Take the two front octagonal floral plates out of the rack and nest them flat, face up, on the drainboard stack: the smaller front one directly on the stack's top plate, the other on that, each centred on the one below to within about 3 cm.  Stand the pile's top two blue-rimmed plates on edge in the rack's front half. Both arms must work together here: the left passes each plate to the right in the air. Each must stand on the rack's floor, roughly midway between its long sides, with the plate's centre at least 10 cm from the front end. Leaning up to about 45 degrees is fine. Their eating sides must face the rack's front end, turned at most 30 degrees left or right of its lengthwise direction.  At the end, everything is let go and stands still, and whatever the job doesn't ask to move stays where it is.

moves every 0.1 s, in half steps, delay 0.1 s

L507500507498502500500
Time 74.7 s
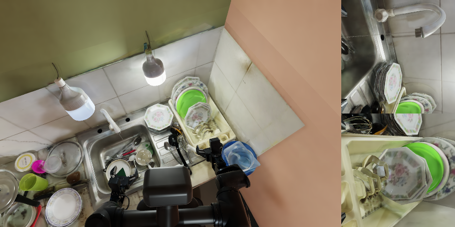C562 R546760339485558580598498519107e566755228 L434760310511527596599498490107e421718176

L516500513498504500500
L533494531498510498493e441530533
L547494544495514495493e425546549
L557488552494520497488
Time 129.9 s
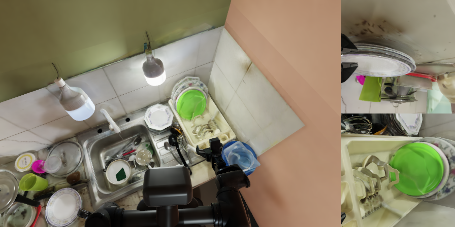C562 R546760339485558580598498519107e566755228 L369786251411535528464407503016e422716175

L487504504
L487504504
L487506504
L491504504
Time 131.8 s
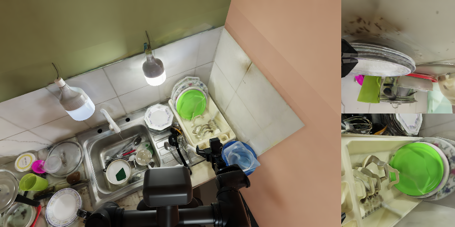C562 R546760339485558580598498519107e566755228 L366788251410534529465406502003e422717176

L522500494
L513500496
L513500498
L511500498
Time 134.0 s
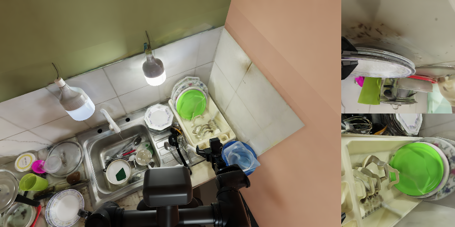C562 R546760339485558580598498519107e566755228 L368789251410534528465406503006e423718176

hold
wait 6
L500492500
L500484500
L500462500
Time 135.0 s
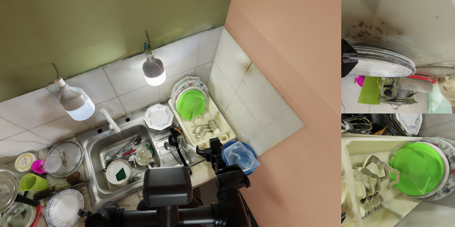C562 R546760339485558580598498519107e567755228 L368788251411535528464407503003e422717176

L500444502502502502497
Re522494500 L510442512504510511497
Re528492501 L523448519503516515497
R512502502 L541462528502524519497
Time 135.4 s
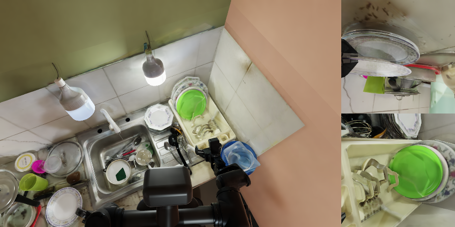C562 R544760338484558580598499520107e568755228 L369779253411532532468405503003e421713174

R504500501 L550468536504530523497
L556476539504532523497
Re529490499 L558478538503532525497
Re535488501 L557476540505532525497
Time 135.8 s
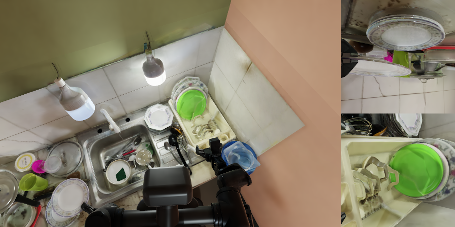C562 R545760339485558580598499520107e569755228 L377773259414518548482402505003e415711174

R512502500 L557476542506532524497
L557476542506532524497
L559474542505532525497
R494490499500496500500e534490515 L559476542505532525497
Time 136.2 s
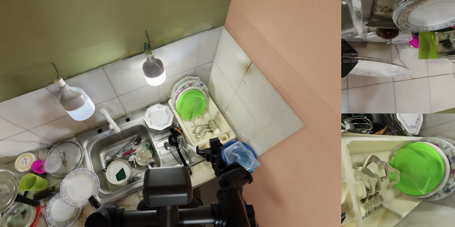C562 R546760338485559580598498520107e573754229 L390767268427500569503400504003e407714179

R492482498498492500500e539492528 L559476544506532524497
R492464498494482497500 L559476544506532524497
R486446499494474497500 L561478544506530524497e488526522
R482422509498470498500e599458607 L561480542506530522497e499526516
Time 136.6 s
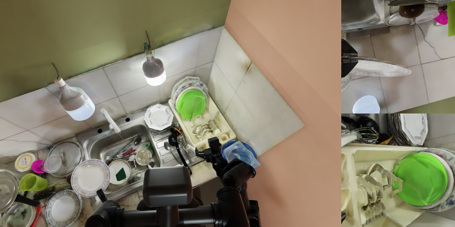C562 R542757336476562575595500530107e579752237 L401762277445487583521402498003e400719185

R489426504495468495500e630426607 L562484538506528520497
R486420499493464495500e641396603 L561484542506528522497
R486418499491462492500e634374595 L561484544506526522497
R489430502494466491500 L563484545506526520497e510522510
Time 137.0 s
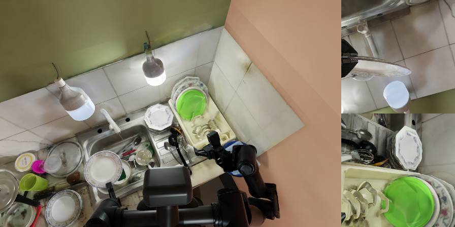C562 R536743335460565564585502552107e598740255 L413759285465478591534407490003e398724190

R482436500493468493500 L563486543506526520497e518518500
R477440504493468497500e555386566 L556490539504522519497
R478444510493466497500e541392563 L557490542506522520497
R479454516493466493490 L563488545506524520497
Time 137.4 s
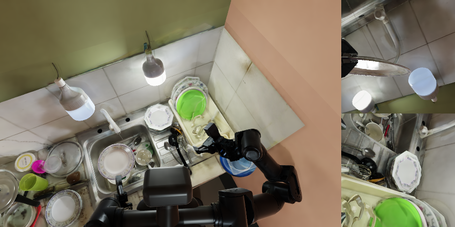C562 R530732334447570547569504572107e611720270 L425757294485472595544412481003e399729193

R471460521495466495490 L563490543507524518497
R464464528494466499482 L561490542507524518497e502520519
R457468530494464501487e476456569 L561490542507522518497e502520519
R457472530492464498483e480448559 L557488544507520518497
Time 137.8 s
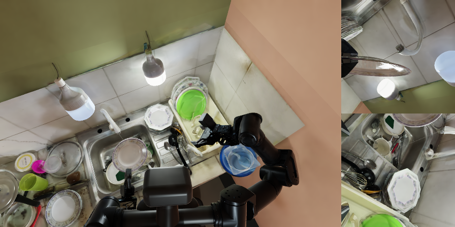C562 R526728337440574530552507585095e609712284 L437757301503470595550418472003e398733197

R460476527493462497489 L559486544507522518497
R458478527493462497484 L559486544506524520497
R458482527492462498488 L559486544506524520497
R462484527493464497483e480430541 L558486546509522518497
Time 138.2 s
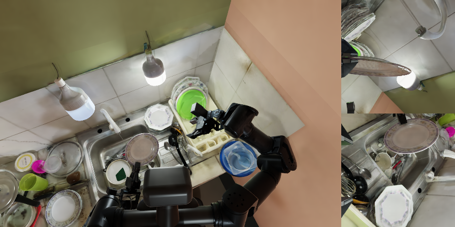C562 R517723344436576506524513596073e603702296 L451756311524470592555426461003e396737204

R464486530491464496488e471438543 L558484546509522518497e497522536
R466484530493468497484 L555486541507520516497
R469488524494474499489 L544484535506516511497
R474490519494480499493 L537484530506514509497
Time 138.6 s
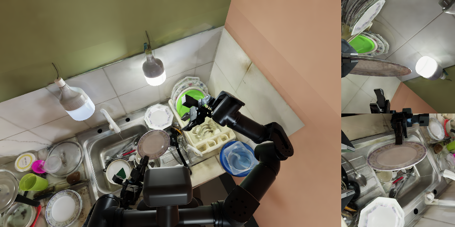C562 R510721349439578485500519598054e598692304 L462755319541471586557434451003e395740211

R486494511496490499500 L521486516505508507497
R486494509498490502490 L518488512505508505497
R488494510496488501490 L522492510503508505497
R486496509496490501493 L522490512503508505497
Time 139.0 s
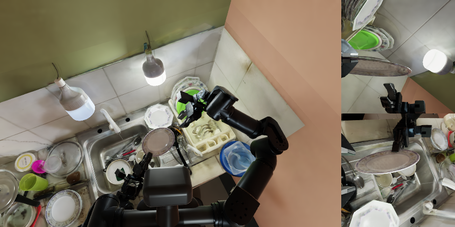C562 R507720351442578477490521597045e593689308 L467754323548472583557438446003e394742215

R488494508498492502500 L518492510504506503497
R490494508498494502500 L515490507504506503497
R490496508498494502500 L515492507504506503497
R489496506498494502500 L515492507504506503497
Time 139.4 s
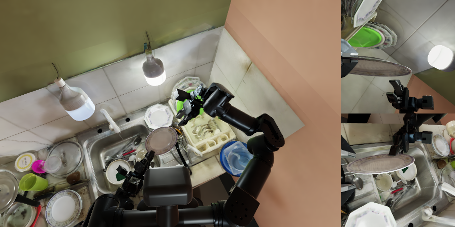C562 R505719353444578472484523596041e590688310 L469754325552473581557439444003e393743218

R491496506498494502500 L515490507504506503497
R493496505 L513492505
R495498503 L508492502
R496498501 L504494499
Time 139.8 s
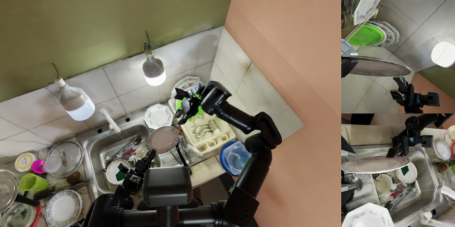C562 R504719354445578469480524595041e587687312 L471753326555474579556441442003e393743220

L504494499
L504494499
L502494498
L500496500
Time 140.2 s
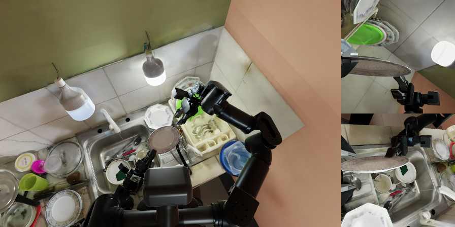C562 R503719354445577469480524595041e587687312 L472753326555473579556441441003e393743220

hold
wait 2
R496506497
R491514494
R480528488500498500489
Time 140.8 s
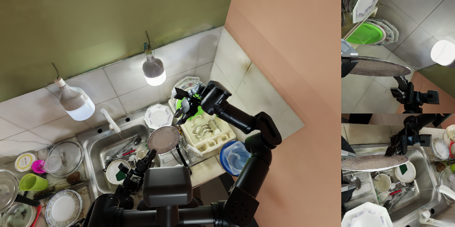C562 R503719354444577469481524595041e587687312 L472753326555473579556441441003e393743220

R473536483500498502489
R479528484498498502493
R484522487498498500493
R483520491500498500495
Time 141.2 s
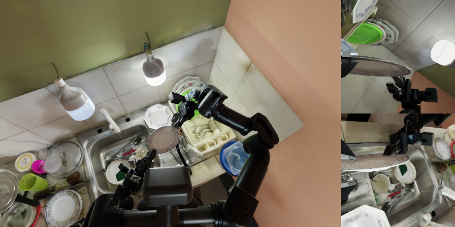C562 R499725352444577469480524595030e586690312 L472753326555473579556441441003e393743220

R484520489
R489514492
R491510492
R491510494
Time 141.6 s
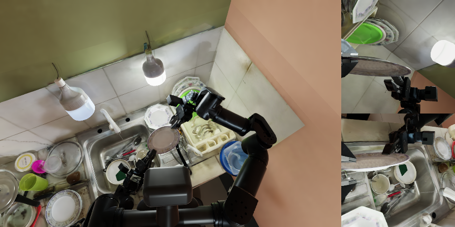C562 R497728351444577469479524595027e585692313 L472753326555473579556441441003e393743220

R491512492
R491512492
R493508495
R493506495500500500495
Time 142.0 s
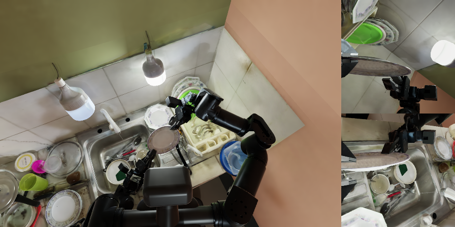C562 R496730350444577469479524595027e585693313 L472753326555473579556441441003e393743220

R493508495500500500495
R495506495500500500475
R497502495500500500477
R498500498498500500487
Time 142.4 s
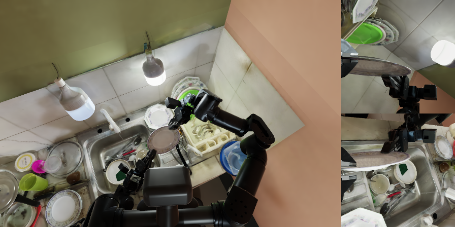C562 R495731349444577469479524595009e585694313 L472753326555473579556441441003e393743220

hold
hold
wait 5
L502500498500500502525
L502500498500500502525
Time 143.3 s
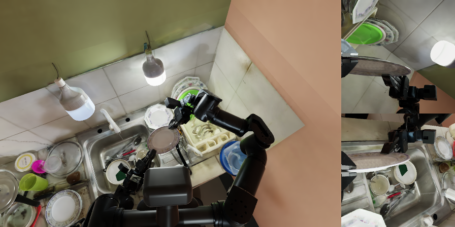C562 R495731349444577468480524595004e584694313 L472753326555473579556441441003e393743220

L500502500500500500520
L498508502498500500506
L498506502
hold
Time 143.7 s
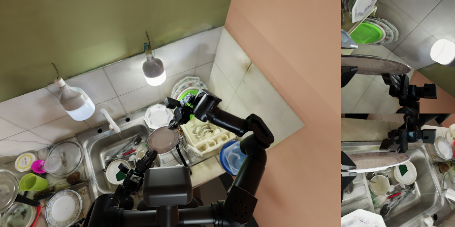C562 R494731349444577468480524595004e584694313 L472752326555472579556442441027e393743220

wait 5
R509496504502500500497 L492504488
R517492507504498499497 L484508479
R538484515509498494497 L471514462498498500508
R553478522514498491497 L461518450496498497508
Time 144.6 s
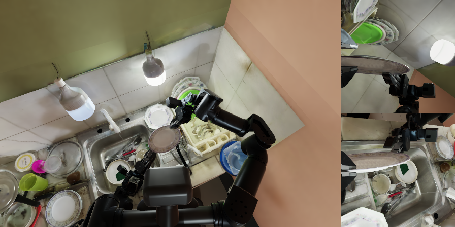C562 R497731350445578470479523595004e586693312 L470753323555472579556442441029e391741218

R564478529519498487497 L453516448491494494506
R566480529521496486497 L446510453488490489500
R568486527526496483497 L444502454484488487500
R570492526530496479497 L444502452484488487500
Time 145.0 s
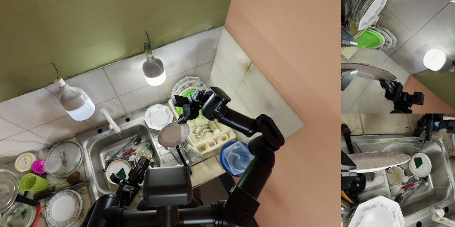C562 R509727356454586480478511597004e592688309 L460755314549474583555435447035e387734212

R573494524531494477497 L444502452485488485500e483450460
R573496524531494477497 L444504452483488484500e485450462
R572496526533496478497 L444502454484486487500
R570496526533494478497 L444502454484488487500
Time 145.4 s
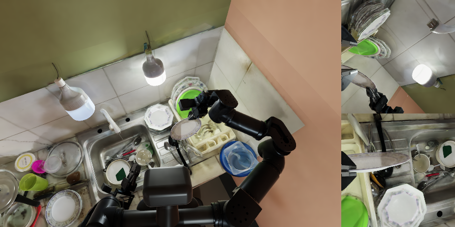C562 R524727362468595499475493596004e599683304 L448755305539479590552424460035e383724205

R571500524530494479497e535500466 L444504454484490487500
R571502524528496481497e533506466 L446502453486490489500
R566516519521498484497 L446504453486490489500
R564526518519498487497 L446504453486490487500
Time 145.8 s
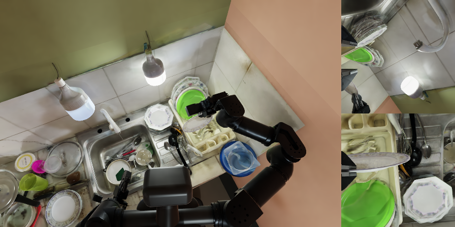C562 R537727367482596519469476592004e605683297 L436756297529485594547416472035e378714203

R562538516514498491497 L446506455488490489500
R562544514510500492497 L446506455488492489500
R537528507505500495497 L446506455487492491500
R516512501 L448506455489492492500e483446505
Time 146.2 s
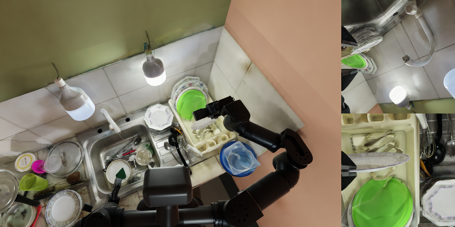C562 R549733370488595528465470589004e610685291 L425757288521490597541411482035e373704205

L448508453489492492500e487448502
L446508455489494492500
L448508455489494492500
L448508455489494494500
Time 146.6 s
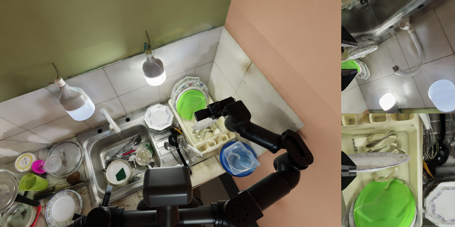C562 R550734370488595528465469589004e611685290 L413758279515496599536407491035e370694206

L446508453489494494500
L446508455491494492500e510446482
L442510454491492494500e515450474
L438508453491492496500
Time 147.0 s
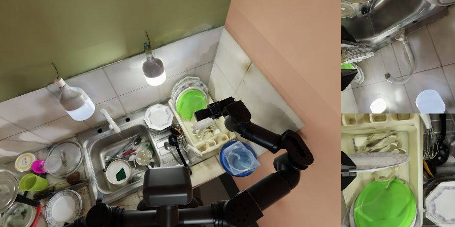C562 R550734371488595528465469589004e611685290 L403760271511501599530404498035e370684206

L442508454491494494500
L442508454489494494500
L442508454489492494500
L442508454491492494500e516468483
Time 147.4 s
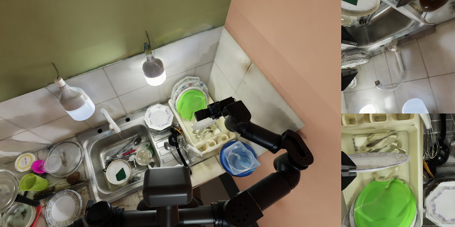C562 R550734371488595528465469589004e611685290 L393762263506507600525403505035e371677204

L442508454491494494500e516474483
L438508453491492494500
L440508454491492494500
L442508454491494494500
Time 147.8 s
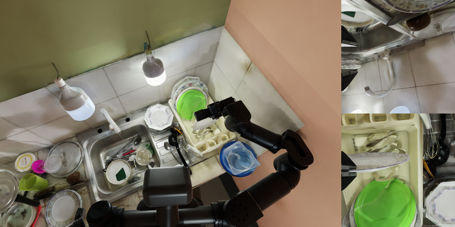C562 R550734371488595528465469589004e611685290 L380764253501513599517402513035e374672201

L444510454491494494500
L446514455491494494500
L448518455491494494500e506504491
L450522456491494494500e507510485
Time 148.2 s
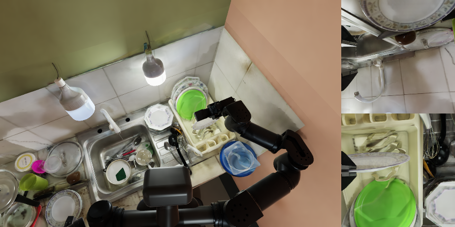C562 R550734371488595528465469589004e611685290 L369766244497519598511403520035e373671202

L450524456493494495500
L452526456493494495500
L453532456493494495500
L458536455493494495500e505536485
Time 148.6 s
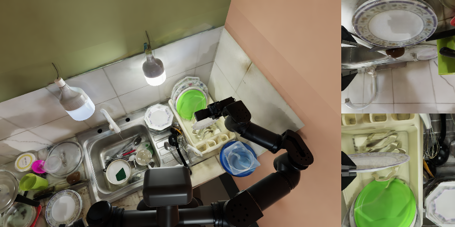C562 R550734371488595528465469589004e611685290 L359771234494525597505403525035e373674201

L463536460493496495500e510536480
L466528465494496497500
L472524474496496497500
L485514485
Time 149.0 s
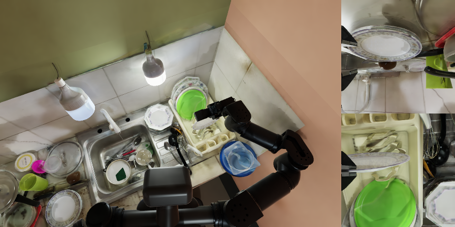C562 R550734371488595528465469589004e611685290 L353777227492530595501405530035e374680199

L488512489
L488512488498498498500e511516486
L488512488e511514484
L486508489
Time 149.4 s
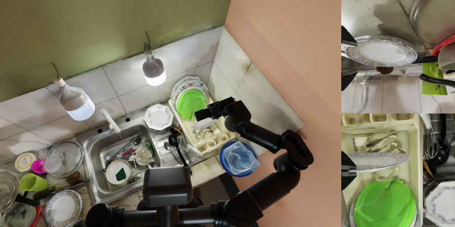C562 R550734371488595528465469589004e611685290 L350780224491532594498405532035e375684198

L489508492500500500500
L492508490498498500500
L492508490
L492508490498498498500
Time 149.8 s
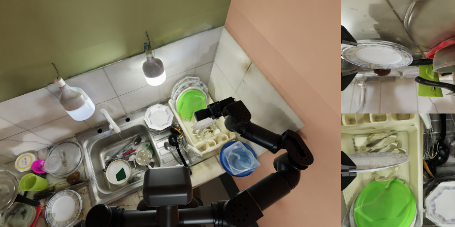C562 R550734371488595528465469589004e611685290 L347782222490532594498405532035e376687197

L495506493
Le508504489
Le508500489
L496496501
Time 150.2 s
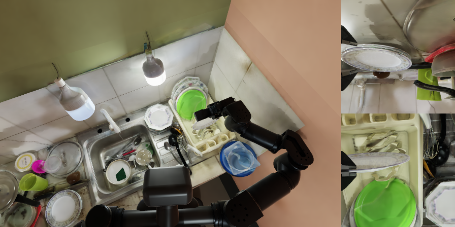C562 R550734371488595528465469589004e611685290 L347783221490533594496406533035e376688196

hold
hold
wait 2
R502506498
R505512497498500502497
